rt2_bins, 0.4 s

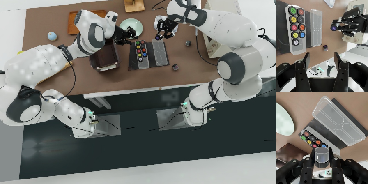R 434 -193 160, -6 45 -89, -75 -61 -25, 33. L 357 -14 256, 6 -70 -71, 6 -71 71, 57. Camera -209 7 1086, 28 -2 -96, -10 -99 -1

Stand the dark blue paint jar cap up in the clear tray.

0 107 161 139 139 149 97 255 128 128 128 128 128 128 90
